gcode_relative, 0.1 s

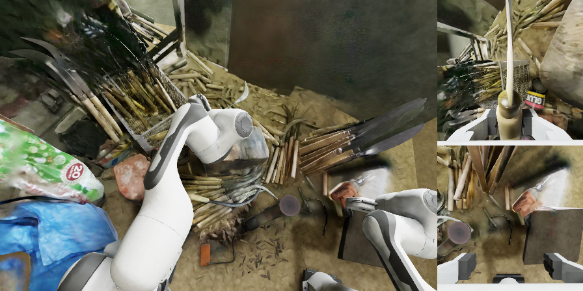R 337 -388 327, 3 0 -100, 0 -100 0, 78. L 483 309 457, 30 60 -74, -54 -54 -65, 26. Camera 126 148 1159, 37 8 -92, 24 -97 1

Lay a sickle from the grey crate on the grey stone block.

T2 G91 G1 X-4.0 Y-10.0 Z-5.9 A0.8 B2.5 C-2.9 S0.0
